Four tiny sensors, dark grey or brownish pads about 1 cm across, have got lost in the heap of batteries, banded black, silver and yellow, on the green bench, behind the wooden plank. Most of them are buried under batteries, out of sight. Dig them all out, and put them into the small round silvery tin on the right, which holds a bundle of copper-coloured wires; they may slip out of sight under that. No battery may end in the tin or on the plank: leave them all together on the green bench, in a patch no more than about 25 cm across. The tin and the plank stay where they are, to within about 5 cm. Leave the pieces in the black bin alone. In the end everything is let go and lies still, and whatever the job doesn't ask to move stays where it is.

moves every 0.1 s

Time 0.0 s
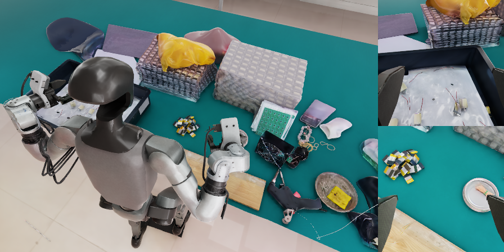C557 R526660346490560580599502510082e510656285 L396641384560527576579498438082e378661331

R495504506497496498500
R491508511495492497500
R480518525489483493500
R472526535484477489500
R467532542480472486500e539472539
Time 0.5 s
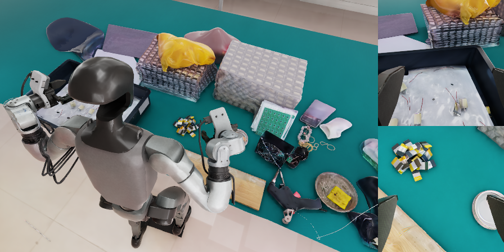C557 R518665356481571568594494533082e517652293 L396641384560527576579498438082e378661331

R465537541478471487500e537468553
R462540540476470489500
R463542538475471489500
R466544534474473488500
R470546531473474486500
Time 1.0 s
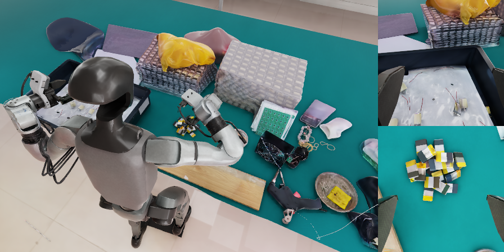C557 R501678377471590532567495574082e527640322 L396641384560527576579498438082e378661331

R482539521478480487500
R493528514485486489500
R502515506493494494500
R502503506499498497500
R503496505
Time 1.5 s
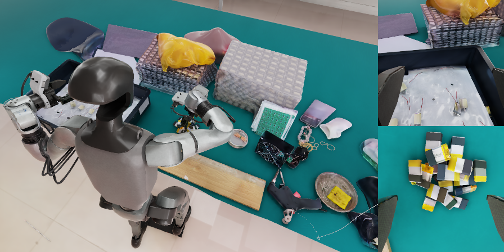C557 R497688380477597509553505585082e522638337 L396641384560527576579498438082e378661331

R501494506503500499500
R501494506503500499500
R501494507503500499500
R500494506
R500496504
R500498502
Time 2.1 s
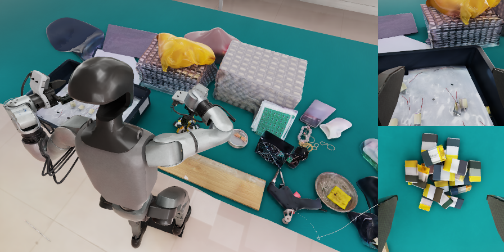C557 R497687381478597511553502585082e522638338 L396641384560527576579498438082e378661331

R500499502
R500499501
hold
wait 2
R492503505500500500460
R485506509500500500460
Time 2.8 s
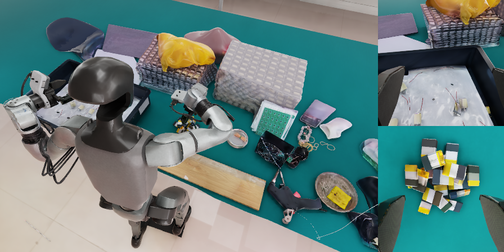C557 R495687383477597512552502585058e520639339 L396641384560527576579498438082e378661331

R472514519500501499460
R462521526499501499465
R461526524499500499478
R478528520499503497491
R493527511500503497500
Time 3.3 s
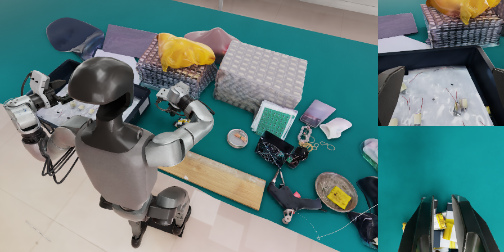C557 R479696392476596511552503585014e508645350 L396641384560527576579498438082e378661331

R499525505
R504516501
R501508500
R501503499
R500503498
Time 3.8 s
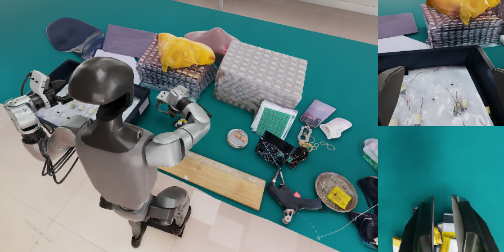C557 R480700393478597512554502584014e506647350 L396641384560527576579498438082e378661331

R499503498
R499502499
hold
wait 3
R500501500
R500503500
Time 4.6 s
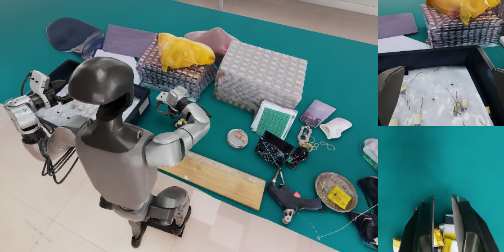C557 R479701393478597512553502585014e505647350 L396641384560527576579498438082e378661331

R500502500
R501503500
R501503500
R501505500
R500504500
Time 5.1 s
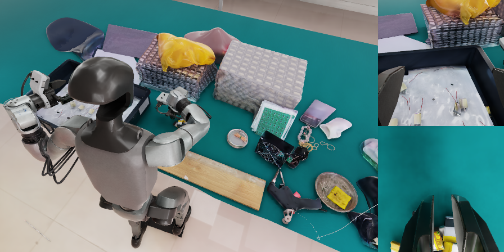C557 R479703393478597512553502585014e505648350 L396641384560527576579498438082e378661331

R500504500
R500504500
R500504500
R501504500
R501504499
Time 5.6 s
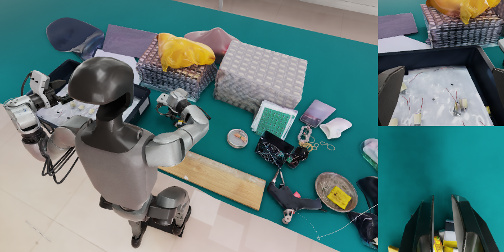C557 R479704393478597512553502585014e505649349 L396641384560527576579498438082e378661331

R500504499
R500504500
R500504500
R501504500
R500504500
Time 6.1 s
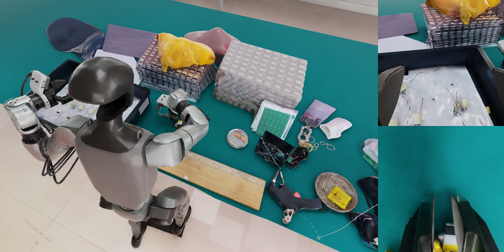C557 R479705393478597512553501585014e504650349 L396641384560527576579498438082e378661331

R500500500
R500500500
hold
hold
R504497498
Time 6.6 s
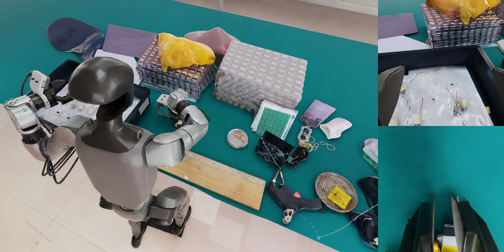C557 R479705393478597512553501585014e505649349 L396641384560527576579498438082e378661331

R509494497
R518494494
R526496491
R531498489
R528498489
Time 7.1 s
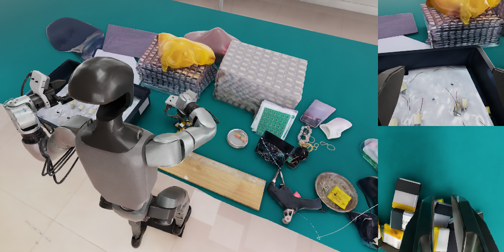C557 R491704390480597512554500584014e511648345 L396641384560527576579498438082e378661331

R530498489
R530498490
R527498492
R519499493
R505499491
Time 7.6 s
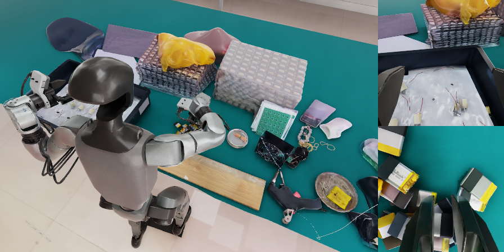C557 R502704387479597513552500585014e518647339 L396641384560527576579498438082e378661331

R493499489
R480499484
R472499480
R466499485
R463499492
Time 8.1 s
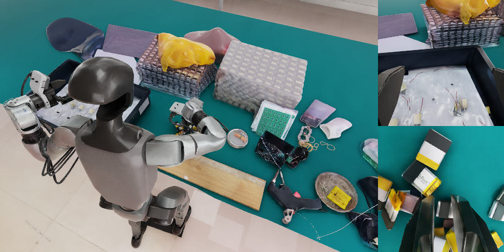C557 R492704381478597512552501585014e518649337 L396641384560527576579498438082e378661331

R469499499
R476499500
R489493500
R495486499
R504472500500500501540
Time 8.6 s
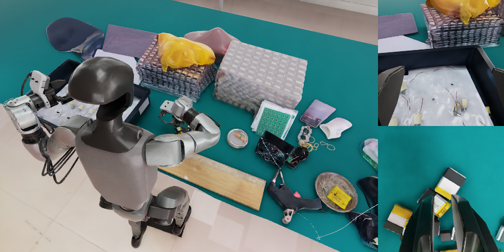C557 R485701382479597513553500585021e514649341 L396641384560527576579498438082e378661331

R510460502500500501540
R517453505500500501540
R522452505499500502533
R517464503499500502520
R510475503499500503508
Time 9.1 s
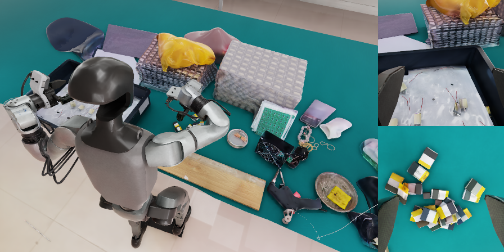C557 R493683384480597514553499585078e519637342 L396641384560527576579498438082e378661331

R504488501
R502494501
R500497500
R500497500
R500497500
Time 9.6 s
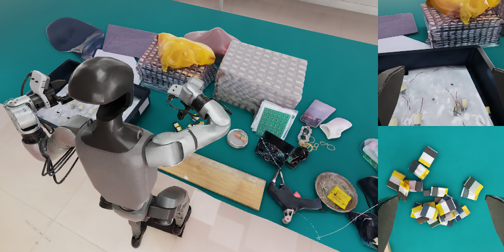C557 R493681384479597513553500585079e520636341 L396641384560527576579498438082e378661331

R500497500
hold
hold
hold
hold
hold
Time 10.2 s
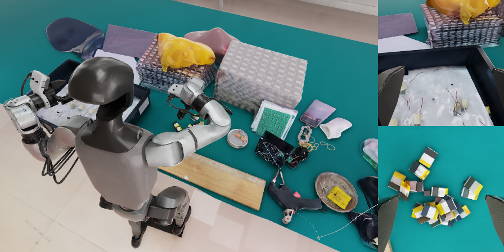C557 R493681384478597513553501585079e520635341 L396641384560527576579498438082e378661331

R501504498500489498460
R501508496500479497460
R502514493500469495460
R503516493501465494472
R503518492501463493485
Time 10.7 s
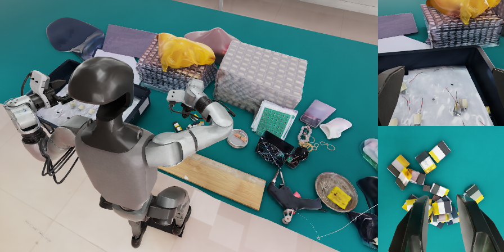C557 R494684382478597506520499598022e522635339 L396641384560527576579498438082e378661331

R503517492501462493495
R503518491500462493500e501496500
R504518491500462493500e500495502
R504518490500459493500
R504519490500457493500
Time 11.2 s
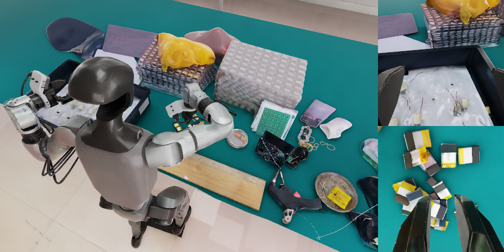C557 R495691378487599496462498592020e522634339 L396641384560527576579498438082e378661331

R503520491500460494500
R503522492500466495500
R503522494499479497500
R503522495499491498500
R501516496499497499500
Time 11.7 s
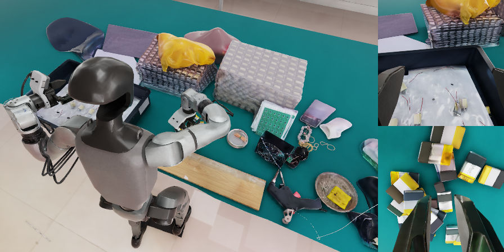C557 R496698376493600494432500573020e520636341 L396641384560527576579498438082e378661331

R501509497
R500504499
R500504498
R500503498
R500503498
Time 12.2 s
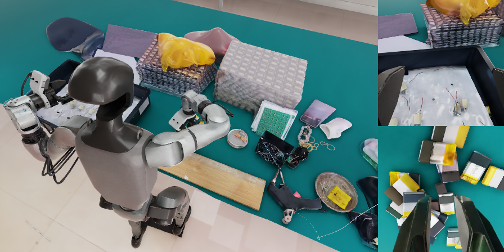C557 R497699376494600494432501573020e520637341 L396641384560527576579498438082e378661331

R500502498
R500502499
hold
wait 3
R499501500500498500500
R500503501500496500500
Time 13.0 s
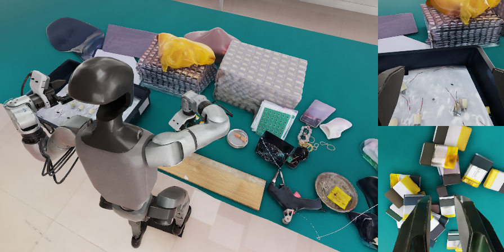C557 R496700376494600493430501572020e520637342 L396641384560527576579498438082e378661331

R500504501500494500500
R500503501500495500500
R500502501500496500500
R500502502500496500500
R500502503501495500500
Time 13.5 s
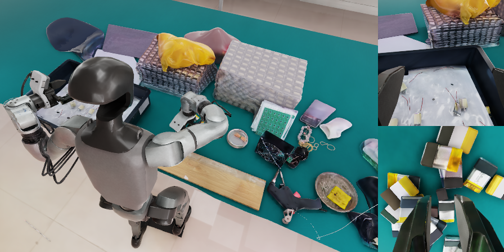C557 R496702376494600492426501567020e519638343 L396641384560527576579498438082e378661331

R501503503501495499500
R501503502501495499500
R501503502500496500500
R500503501
R500503502
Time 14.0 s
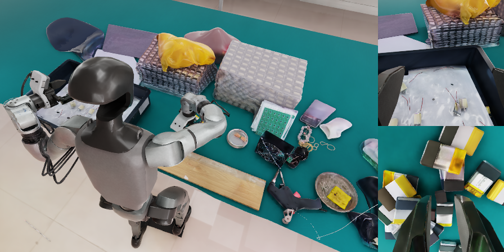C557 R496704376495600492422501562020e517639344 L396641384560527576579498438082e378661331

R500503501
R500502501
R501502500
R500503500
R500503500
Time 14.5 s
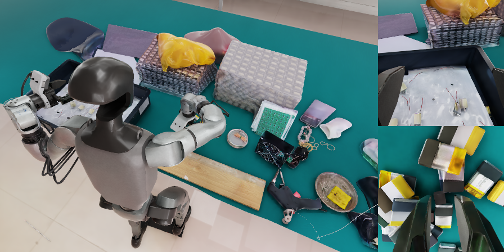C557 R496705377495600492422501562020e517639344 L396641384560527576579498438082e378661331

R500503500
R501504500
R500503500
hold
R500500500
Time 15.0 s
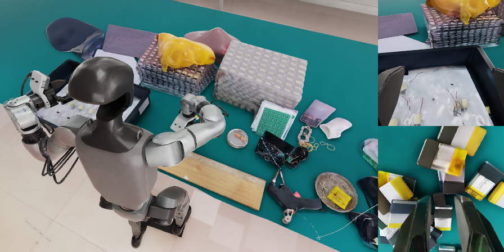C557 R496706377494600492421500562020e517639344 L396641384560527576579498438082e378661331

hold
R500499499
R500498500
R501498500
R501498499
R501498500
hold
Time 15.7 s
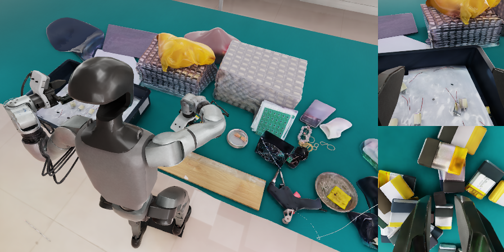C557 R496705377495600492422501562020e517639344 L396641384560527576579498438082e378661331

hold
R500499500500500500480
R499499499500500500480
R499499499500500500491
R499499500500500501491
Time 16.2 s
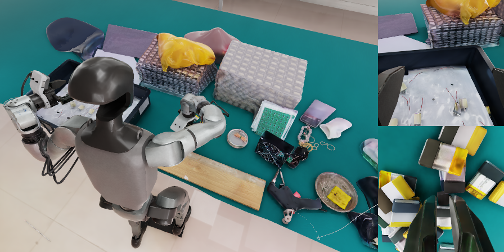C557 R496705377495600492422501562010e517639344 L396641384560527576579498438082e378661331

R500492500500500501491
R500485500
R500473500
R500465499
R514470495500512501491
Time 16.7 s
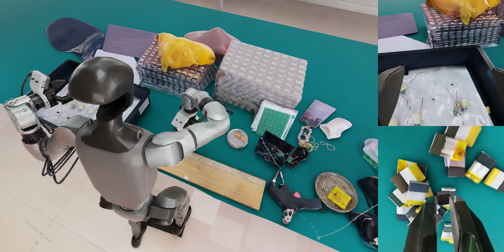C557 R499696376496600493423501563010e520634341 L396641384560527576579498438082e378661331

R526480491500524502491
R539490489500534502491
R542494488500536503491
R544497488501537503491
R545497489501537503491
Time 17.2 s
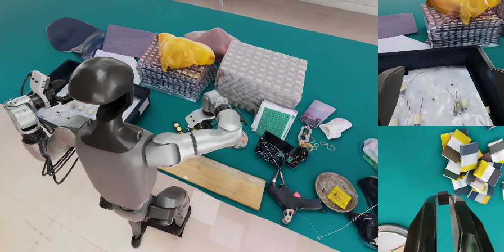C557 R517692369491599494462502592010e527630330 L396641384560527576579498438082e378661331

R548497489501538502491
R549497489501539502491
R550498489501539502491
R551498489501539502491
R552498489501540502491
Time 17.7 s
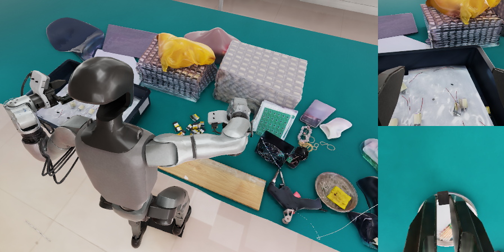C557 R537692364487599501518502598009e528629324 L396641384560527576579498438082e378661331

R553499487501543501491
R543506488501533501491
R532514491500521501491
R518518494500510500491
R512518494500505499491
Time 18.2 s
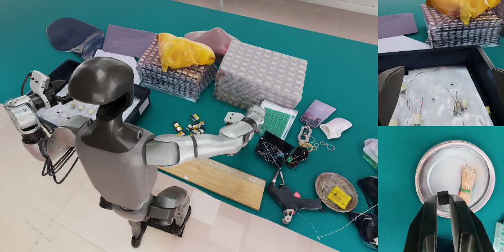C557 R550697361487599506551502586009e527634327 L396641384560527576579498438082e378661331

R507511495
R505506497
R505501496
R503501496
R503501496
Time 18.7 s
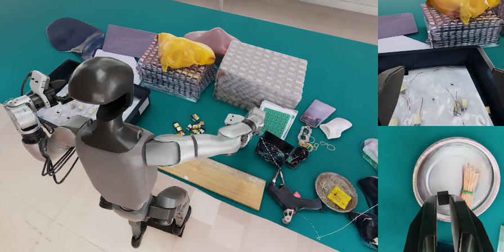C557 R550699361486599507551502586009e527636328 L396641384560527576579498438082e378661331

R504501496
R504501496
R502501497
R500501498
hold
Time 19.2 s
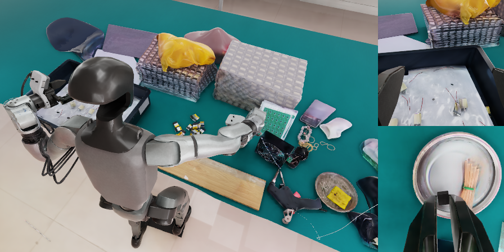C557 R551699361487599506552501585009e527636328 L396641384560527576579498438082e378661331

hold
hold
hold
R501503500
R502507500
R503509499
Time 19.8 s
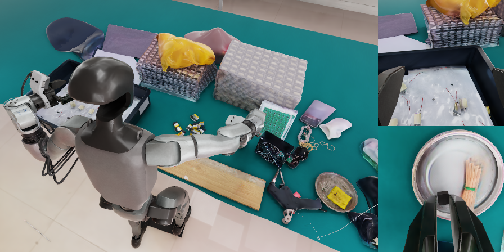C557 R551701361487599506552502585009e526637329 L396641384560527576579498438082e378661331

R503509499
R502505500500500500514
R501502500500500500511
R501499501500500500508
R499500502
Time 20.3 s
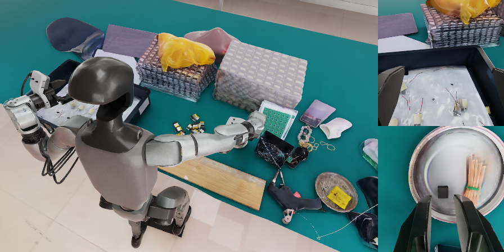C557 R552703360488599506553501585019e524640332 L396641384560527576579498438082e378661331

R499499502e501498498
R499499502e502498497
R499500501e502497496
Re502497496
R499494500e507490489
